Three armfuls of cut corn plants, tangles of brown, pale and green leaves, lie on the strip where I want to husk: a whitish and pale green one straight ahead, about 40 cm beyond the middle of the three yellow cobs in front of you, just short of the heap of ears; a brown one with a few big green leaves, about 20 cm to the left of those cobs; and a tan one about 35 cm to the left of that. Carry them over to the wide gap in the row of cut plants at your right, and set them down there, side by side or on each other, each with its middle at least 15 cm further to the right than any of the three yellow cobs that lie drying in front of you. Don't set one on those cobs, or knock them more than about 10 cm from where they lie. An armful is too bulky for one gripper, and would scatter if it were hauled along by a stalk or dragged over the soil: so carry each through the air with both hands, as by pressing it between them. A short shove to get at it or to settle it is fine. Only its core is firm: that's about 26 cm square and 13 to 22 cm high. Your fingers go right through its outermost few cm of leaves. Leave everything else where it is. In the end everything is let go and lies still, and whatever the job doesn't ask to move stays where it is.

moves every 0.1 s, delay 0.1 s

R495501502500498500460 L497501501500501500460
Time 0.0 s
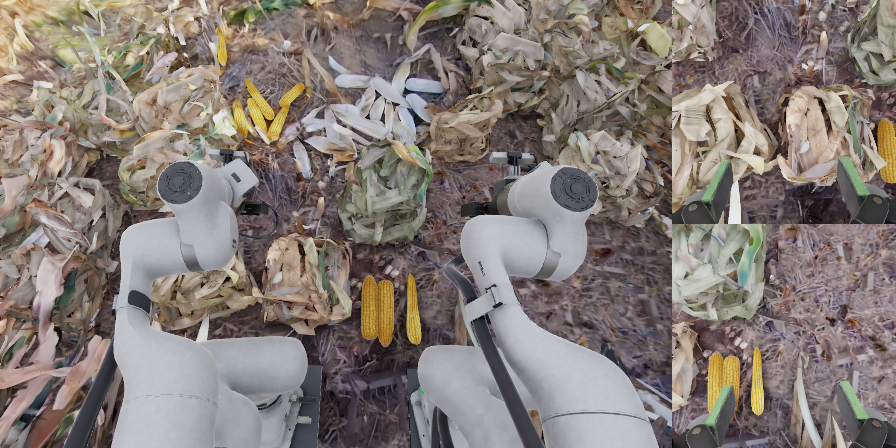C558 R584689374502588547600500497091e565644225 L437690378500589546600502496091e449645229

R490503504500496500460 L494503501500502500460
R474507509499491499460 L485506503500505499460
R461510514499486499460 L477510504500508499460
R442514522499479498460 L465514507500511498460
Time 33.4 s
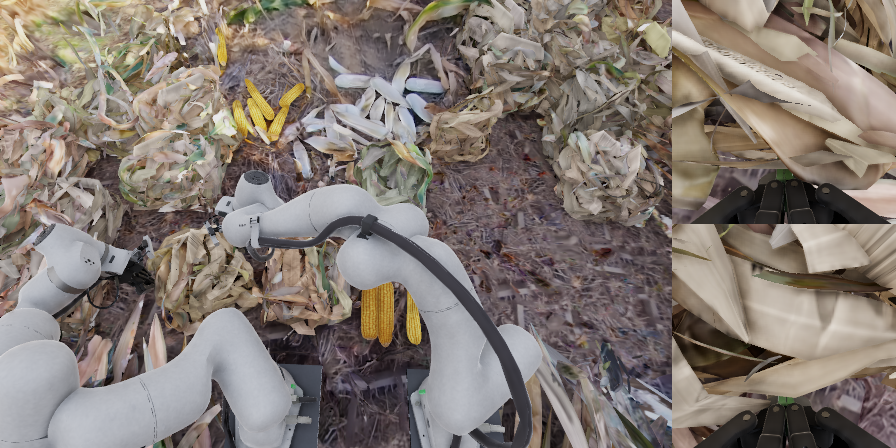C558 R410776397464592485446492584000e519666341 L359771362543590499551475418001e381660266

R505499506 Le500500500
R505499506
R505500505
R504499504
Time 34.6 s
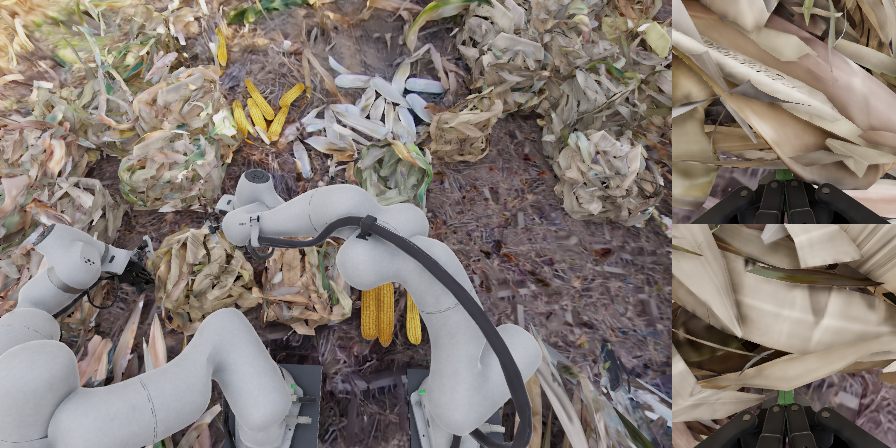C558 R411776398464592486447492584000e519666341 L359771362543590499551475418001e381660266

hold
hold
R503500500 L499501499
R504501500 L498501498
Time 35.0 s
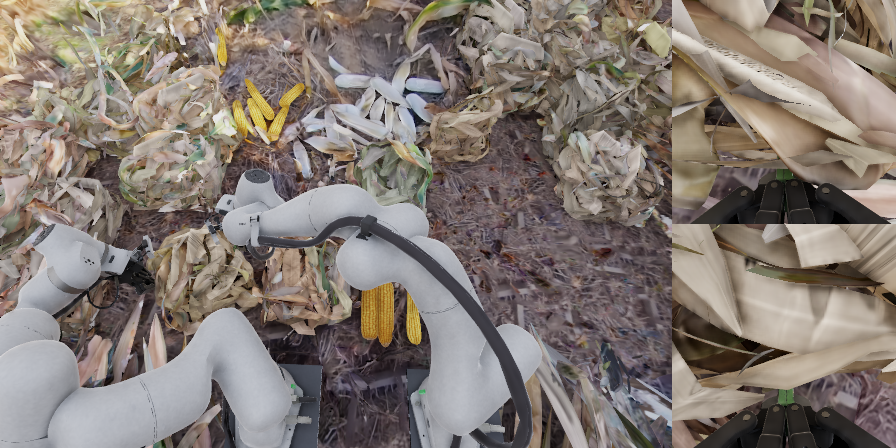C558 R411776399464592486446492584000e519666341 L359771362543590499551475418001e381660266

R507502501499499501500 L495503496501499499500
R510503502 L493505494502498499500
R512506503499499502500 L492509492503497498500
R513508503498499503500 L493513492504497498500
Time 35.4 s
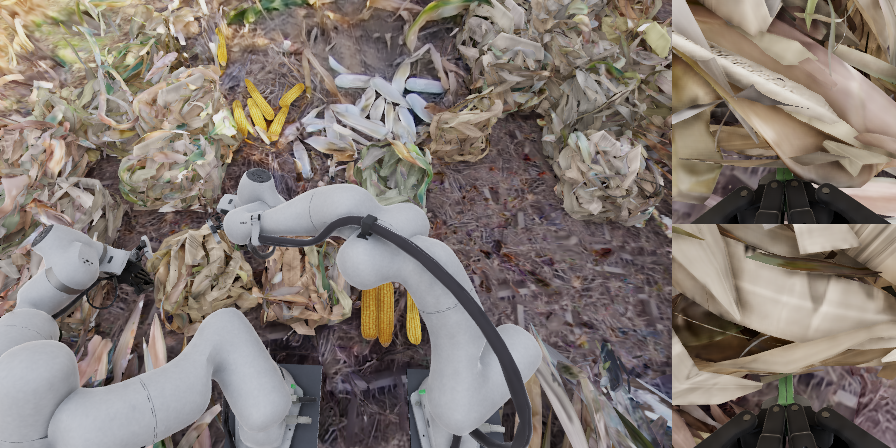C558 R413777400464592486445491583000e520666342 L358771362543590500552475419001e381660265

R510511501498499503500 L494519494505497498500
R505513499498500504500 L496523497506498498500
R500514497499500504500 L498525500506499498500
R495515496499500505500 L499525502506499499500
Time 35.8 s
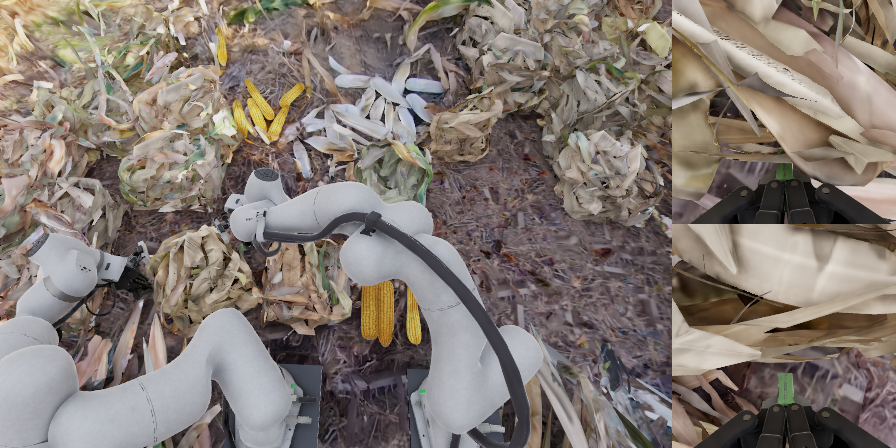C558 R416779400464592484444493583000e521666343 L357775360546589503554475419001e380663264

R490513494499500505500 L502522505505500499500
R486511492499501505500 L505518508504500500500
R481507490500501505500 L510514511503501500500
R479504489500501505500 L513512513503502501500
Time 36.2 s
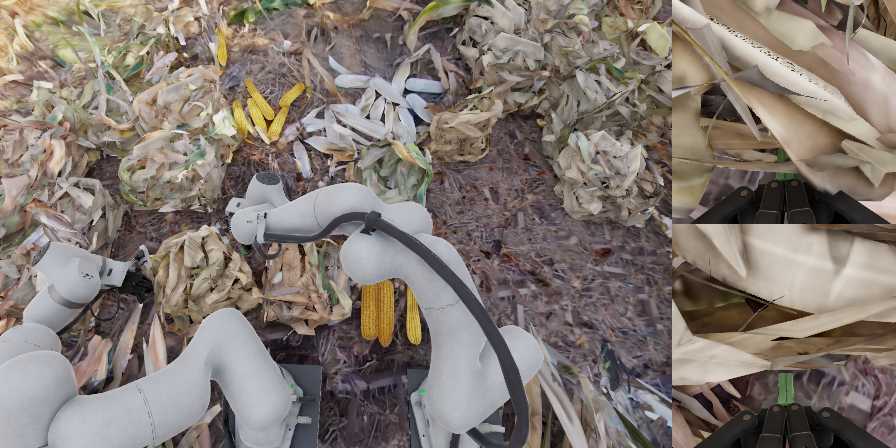C558 R415782398462591482444493582000e521667343 L358778361548588507554477419001e379665263

R481503491500501504500 L515511513
R482503492500501504500 L517511514
R484503494500502503500 L517511513502501500500
R483503495500502503500 L518510513
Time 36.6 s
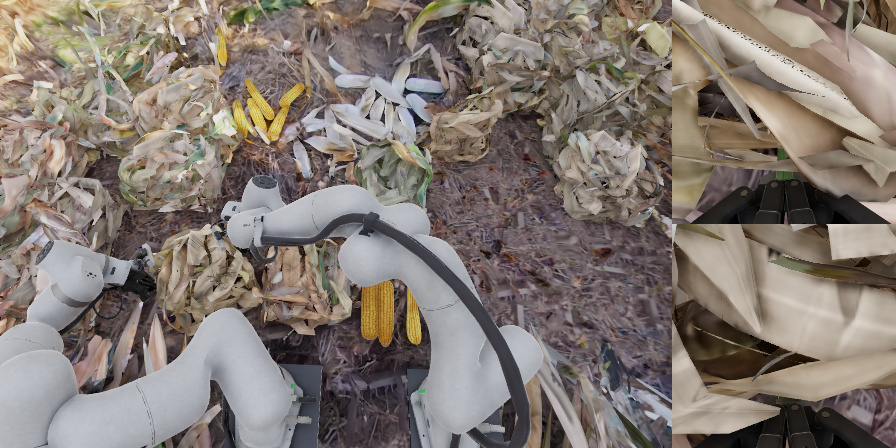C558 R412781395462590482443492582000e520667343 L359779362548588507553477418001e378666263

R481503493500502504500 L520510514
R480503492500502504500 L521510515
R478503490500502504500 L523510516
R476502488500502504500 L525510518502501499500
R476502489500502504500 L525510518
R476502489500502504500 L525510518
R476502489500502504500 L525510518
R476502489500502504500 L525510518
R476502489500502504500 L525510518
R476502489500502504500 L525510518
R476502489500502504500 L525510518
R476502489500502504500 L525510518
R476501489500502504500 L525509518
R476499489500502504500 L525507518
R476493489500502504500 L525502518
R475488489500502504500 L525497519
R475484489500502504500 L525494519
R475482489500502504500 L524492518
R475483487500502504500 L524494516
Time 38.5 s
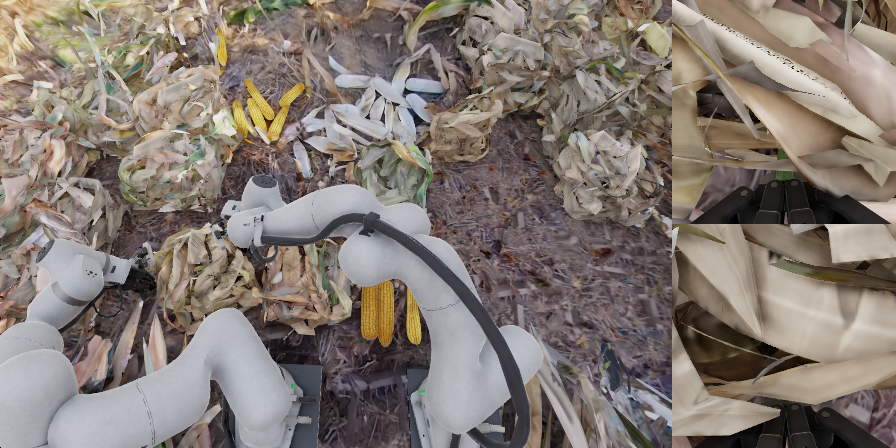C558 R412780396461591483443491582000e520667343 L360778363547588507552478418001e379665263

R475485485499501504500 L524496514
R475488484499501504500 L525498512
R476490483498501504500 L525498512
R476490483498501504500 L525499512
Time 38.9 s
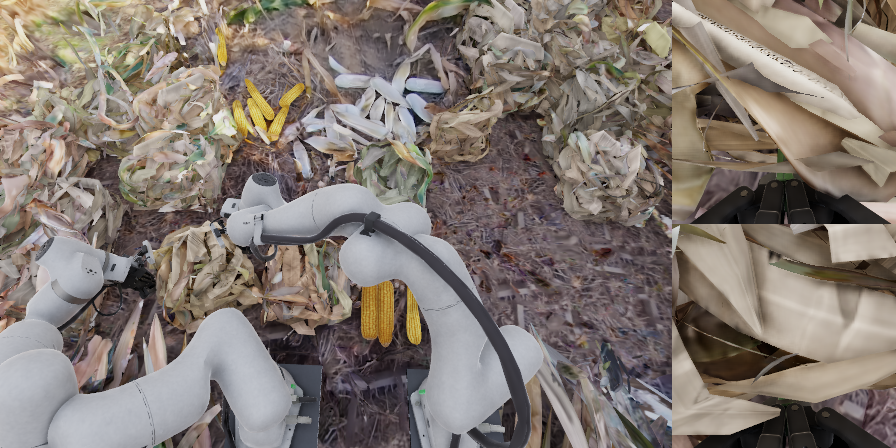C558 R412779397461591483443491582000e521666343 L359777364547588507552479417001e379665264

R476490483498501504500 L525499512
R476490483498501504500 L525499512
R476490483498501504500 L525499512
R476489483498501504500 L525497512
R476487483498501504500 L525495512
R476482483498501504500 L525491512
R476478483498501504500 L525486511
R476477482498501503500 L525485511
R477477481498501503500 L526485509500500497500
R478481480497501503500 L527489508500499496500
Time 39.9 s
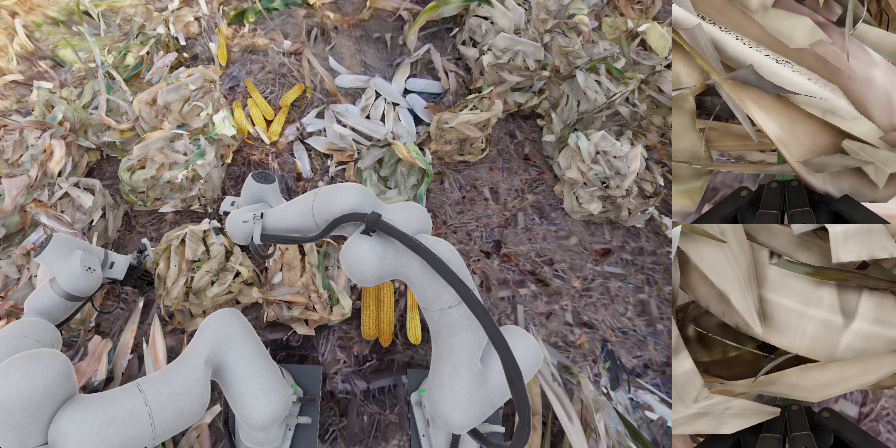C558 R411776397460590484443489581000e521665342 L359774365545589507552480417001e379664264

R479485480497502503500 L528492508500499496500
R479488479497502503500 L528494508500499496500
R479490479497502503500 L528495508500499496500
R479490479497502503500 L528495508500499496500
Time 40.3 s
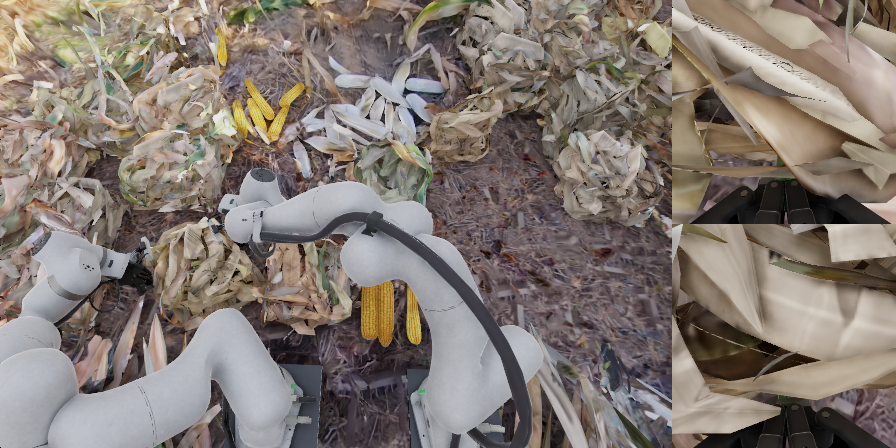C558 R411774398460590484443489581000e521664342 L359773365545589506552480417001e379663264

R479490479497502503500 L528496508500499496500
R479490479497502503500 L528496509501499496500
R479490479497502503500 L528496509501499495500
R479490480497502503500 L528495511501499495500
R479490481497502503500 L528495513501499495500
R478489484497502503500 L529494518501500495500
R477488487497502503500 L531494523501500495500
R475486491498503503500 L532493532501501495500
R473485495498504503500 L534492539501502495500
R472481497498504503500 L533489543501502495500
R471479496498503503500 L533487543501502495500
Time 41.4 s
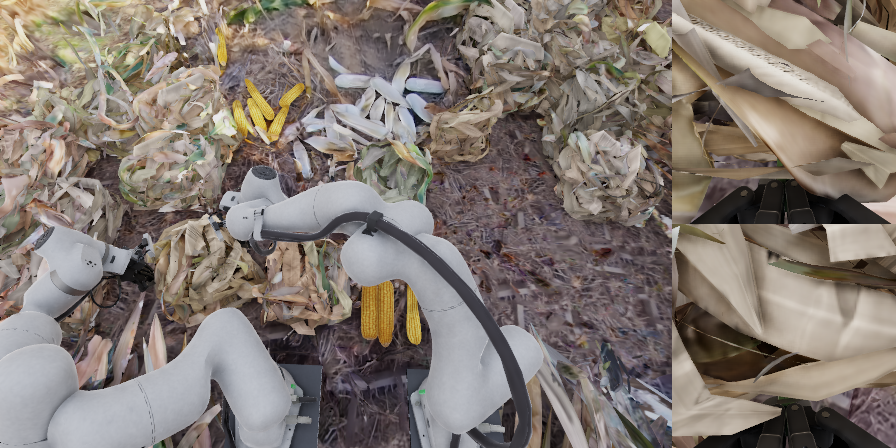C558 R412773402460591486445488583000e521664342 L359772369544590506550481416001e379663266

R469480492498503503500 L533488538501501494500
R468478491497503503500 L533485537501501494500
R468476491497503504500 L533482537502501493500
R468477490497503504500 L533483535502501493500
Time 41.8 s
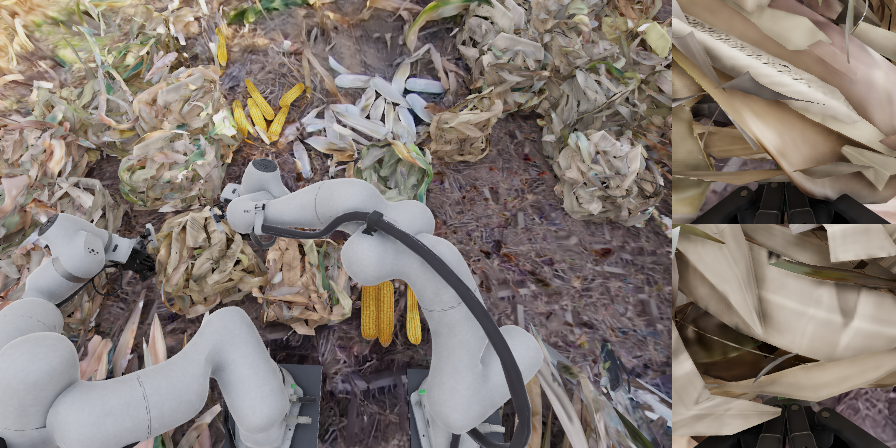C558 R413770406461591488446488583000e522664342 L359769375543590505549482415001e378663271

R468479488497503504500 L534484532501500493500
R469483483497502504500 L535489527501500493500
R468487480497502504500 L535493523501500493500
R468489477497501504500 L535495520501499493500
